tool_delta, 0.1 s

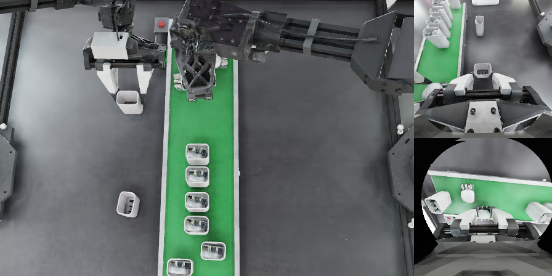R -30 748 341, -1 100 1, 11 1 -99, 34. L -167 762 303, 0 71 -70, -100 1 2, 42. Camera 817, -2 96 28, 100 2 0

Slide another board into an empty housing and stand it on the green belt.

R496500459502496495466 L528496470504498501458
